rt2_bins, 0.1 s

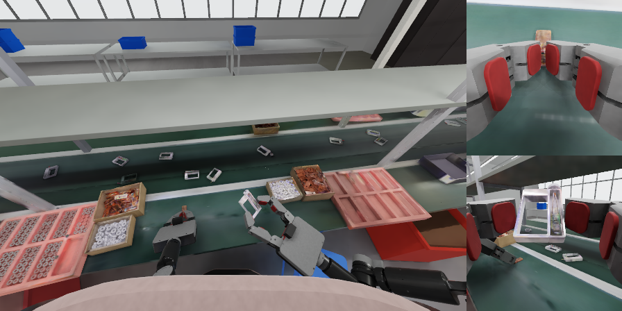R 347 -69 257, 60 79 16, 80 -60 -2, 33. L 411 249 17, 69 18 -70, 23 -97 -3, 16. Base. Camera 80 2 813, 69 -1 -73, 0 -100 1

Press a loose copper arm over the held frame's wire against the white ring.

0 128 128 128 128 128 128 198 128 128 131 127 125 130 217 128 128 128
